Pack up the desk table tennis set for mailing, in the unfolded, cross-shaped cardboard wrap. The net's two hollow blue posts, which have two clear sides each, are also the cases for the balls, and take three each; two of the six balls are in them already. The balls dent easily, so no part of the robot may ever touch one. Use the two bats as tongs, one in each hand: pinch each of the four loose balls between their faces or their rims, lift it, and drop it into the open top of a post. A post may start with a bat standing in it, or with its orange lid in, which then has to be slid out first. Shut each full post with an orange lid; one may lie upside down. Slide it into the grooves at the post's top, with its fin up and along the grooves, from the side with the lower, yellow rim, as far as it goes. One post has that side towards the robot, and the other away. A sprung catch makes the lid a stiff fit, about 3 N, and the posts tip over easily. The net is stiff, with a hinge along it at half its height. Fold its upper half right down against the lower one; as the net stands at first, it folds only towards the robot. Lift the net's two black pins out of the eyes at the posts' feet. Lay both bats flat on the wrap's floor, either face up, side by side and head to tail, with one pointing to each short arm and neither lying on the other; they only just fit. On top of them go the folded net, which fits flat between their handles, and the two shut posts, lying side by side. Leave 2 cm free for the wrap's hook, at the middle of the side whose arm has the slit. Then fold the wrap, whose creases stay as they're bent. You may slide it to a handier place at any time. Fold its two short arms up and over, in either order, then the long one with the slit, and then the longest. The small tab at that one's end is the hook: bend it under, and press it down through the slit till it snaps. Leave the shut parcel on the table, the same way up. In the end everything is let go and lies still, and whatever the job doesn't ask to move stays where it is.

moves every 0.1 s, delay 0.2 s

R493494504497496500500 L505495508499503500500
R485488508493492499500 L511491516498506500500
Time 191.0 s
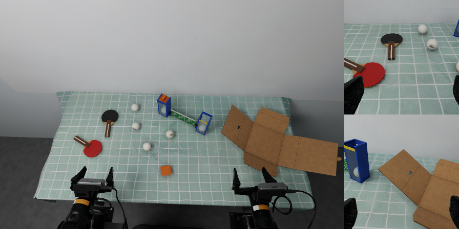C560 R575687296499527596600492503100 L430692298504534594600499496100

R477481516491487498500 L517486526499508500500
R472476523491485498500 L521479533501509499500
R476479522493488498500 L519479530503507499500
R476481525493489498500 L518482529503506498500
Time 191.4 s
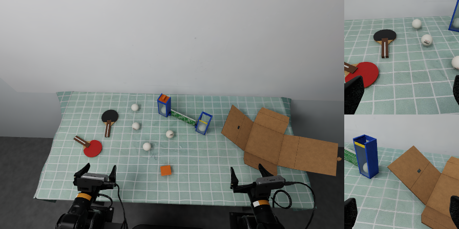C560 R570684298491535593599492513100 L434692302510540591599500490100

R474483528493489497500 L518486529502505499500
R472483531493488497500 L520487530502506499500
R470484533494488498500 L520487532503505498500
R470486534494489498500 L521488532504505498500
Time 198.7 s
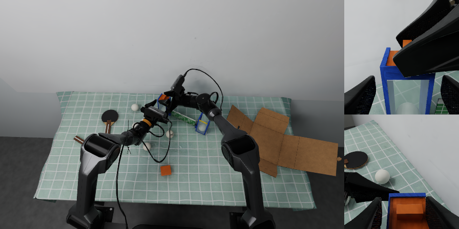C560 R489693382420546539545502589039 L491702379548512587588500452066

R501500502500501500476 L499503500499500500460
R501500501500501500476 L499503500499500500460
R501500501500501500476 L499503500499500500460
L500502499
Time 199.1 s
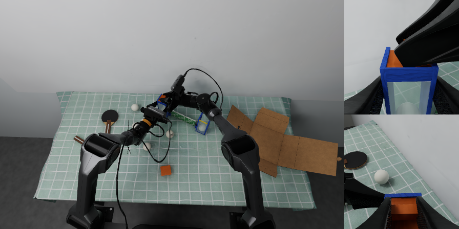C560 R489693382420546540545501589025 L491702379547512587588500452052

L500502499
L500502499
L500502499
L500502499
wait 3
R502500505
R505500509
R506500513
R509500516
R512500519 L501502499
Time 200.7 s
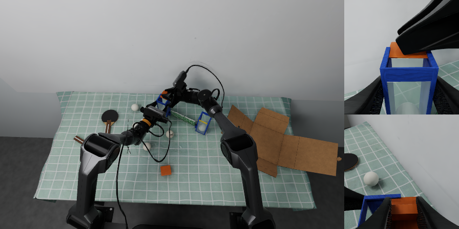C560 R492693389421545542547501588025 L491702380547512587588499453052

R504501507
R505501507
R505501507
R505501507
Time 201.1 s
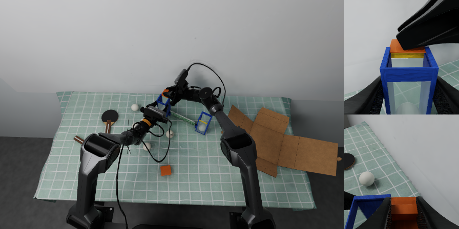C560 R493693391421545541547501588025 L491702380547512587588499453052

R505501505
R504501502
R502501499
R501501498
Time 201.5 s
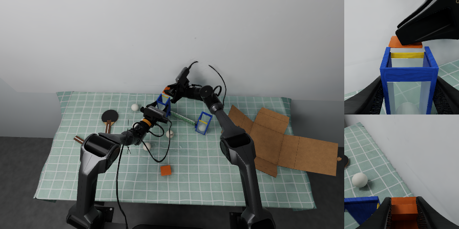C560 R495693395422545543548500588025 L491702380547512587588499453052

R501501497
R501501497
R501501498
hold
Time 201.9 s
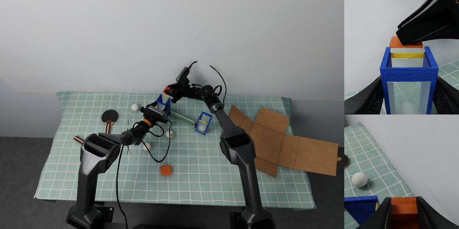C560 R495693395421545542548501588025 L491702380547512587588499453052

hold
hold
hold
hold
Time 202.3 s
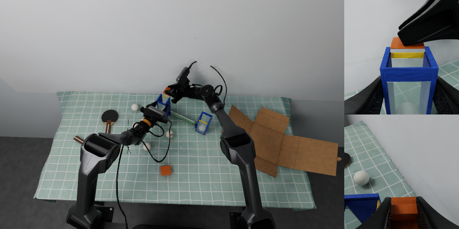C560 R495693394421546541546501589025 L491702380547512587588499453052

L500501500500500500524
L500501500500500500524
L500500500500500500521
L501494501
L501490502504500500500
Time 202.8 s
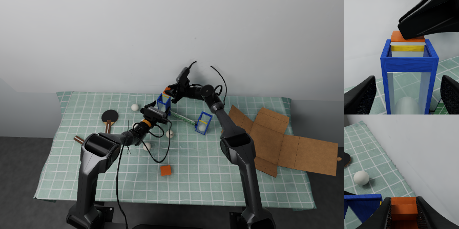C560 R495693394421546541546501589025 L491704379547515587588498453073

L501490502504500500500
L501491502504500500500
R503491498 L495488490503500500500
R505481497 L488486477
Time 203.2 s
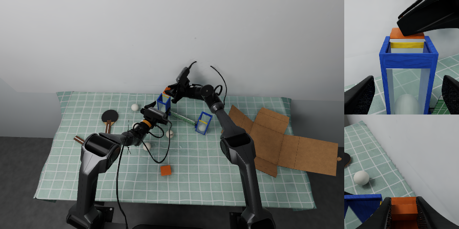C560 R495693394421546541546501589025 L491705379547515587588499453075

R505474493499501499490 L477489472498498499500
R505466489499503499490 L469492473494495498500
R500470480497508498490 L461498483488491497500
R495477473495512497490 L454503492484487495500
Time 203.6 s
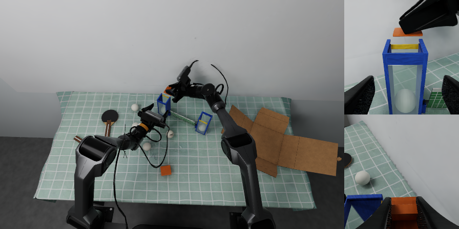C560 R497690393422547541547502588025 L487701372547515587588499453075

R493486479496510498490 L463506499486489496500
R492490473496511498490 L462510498485488496500
R494491467496513498490 L458511496483487495500
R498492475498512499490 L465509496486489496500
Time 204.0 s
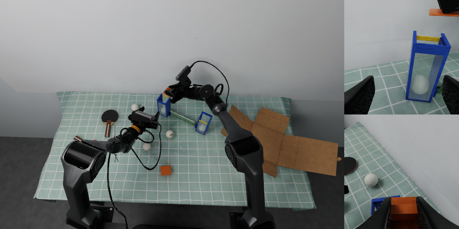C560 R495684386427552545555506583025 L476700369539525589592491462075

R499491472499513500490 L462510496485487496500
R500494467499514501490 L459511494484486496500
R502496474499512501490 L466510494487488496500
R502499474500513501490 L462510493485486495500
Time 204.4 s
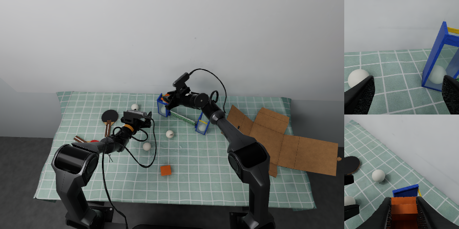C560 R495683376434555551566509575025 L466702368530537588595484474075

R503503472500515502490 L459511491484485495500
R505502479501513501490 L466509492487487496500
R506506481501514502490 L463510491486486496500
R508511481501515502490 L460511489485485495500
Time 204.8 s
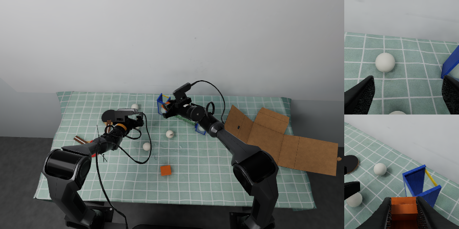C560 R495685367442556559576512564025 L455704367520548585597478490075

R508509486501512501490 L466509490487487496500
R511514487502514501490 L464508489486486496470
R514519487502515501490 L462508488485485496470
R513514491502513501490 L468505491489487496482
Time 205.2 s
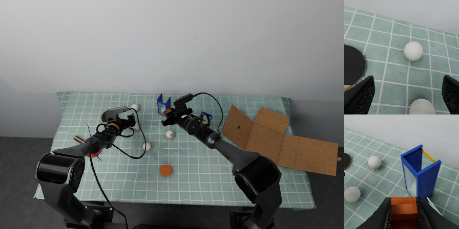C560 R497690361450557565584513553025 L445707364510559580596474507069

R515517490503513500490 L468504491489487496500
R518520489505513498490 L467503490489486496500
R517519489505512498490 L469502491490487497500
R520522486505512498490 L468503488489487497500
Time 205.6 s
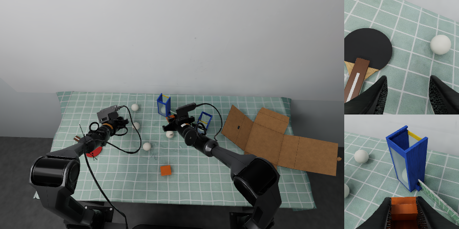C560 R501697357460557572591513540025 L435709361502570572593473523046

R522525483506511496490 L466503486488485497500
R521523484505510496490 L469502488489486497500
R523521481506510496490 L468502486488485496500
R525519478507510496490 L466503485488485497500
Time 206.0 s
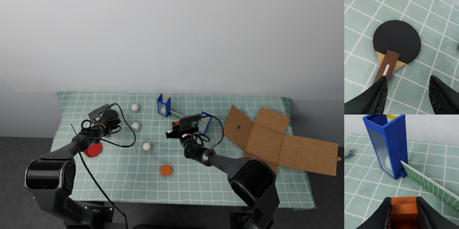C560 R507704352472555579596509528025 L426711357494578562589475539046

R523516479507509497490 L470502486489487497500
R524518478507509497490 L468503484488485497500
R524520478508509497490 L464504481487482497500
R519515484506507498490 L472503485490485497500
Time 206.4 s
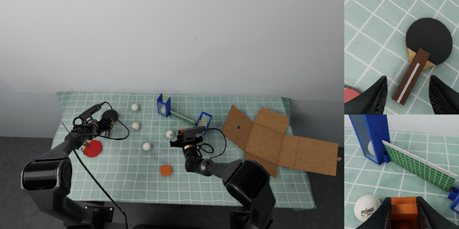C560 R514710345482551584598504519025 L416712353488585551582479554046

R512516491505505499490 L469505482488485498500
R506516496503502499490 L468507481487485498500
R504514497503501499490 L472507483488487498500
R502508497 L474506483489487498500
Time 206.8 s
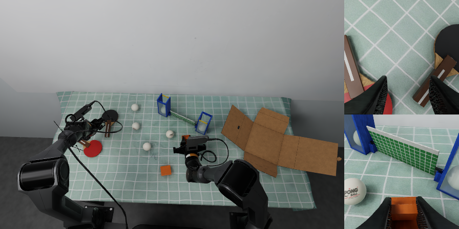C560 R519716341489548587599502511025 L407712349483590540572484568046

R501502498 L477505484490488498500
R501499498 L477504484491488498500
R501499498 L480504485491490499500
R501499498 L485504489493492499500
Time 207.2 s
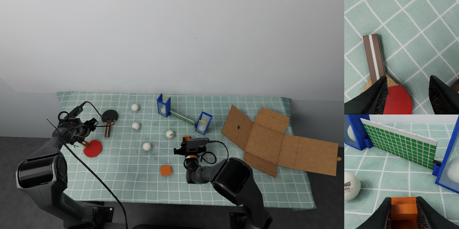C560 R520719341490547588599502510025 L400713345480594528562490578046

R501499498 L488503490494494499500
R501499498 L489503491495494499500
L488502491495494499500
L488503491495494499500
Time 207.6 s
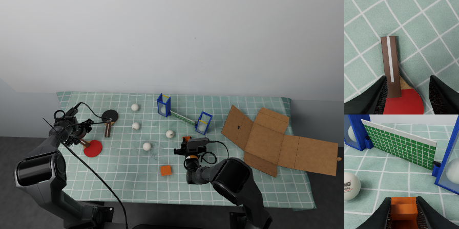C560 R520719340490546588599501511025 L396714342479595521556495582046

L489503490495494499500
L489502491495494499500
L492502493496495499500
L494502494496497500500
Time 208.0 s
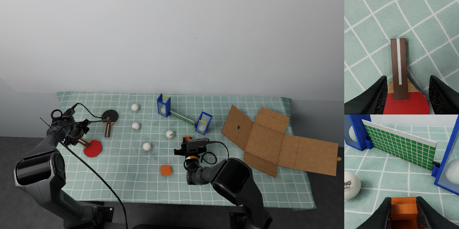C560 R520719340490546588599501511025 L393714341478596517553497585046

L496502495497498500500
L496502496497498500500
L497501496
L497501496
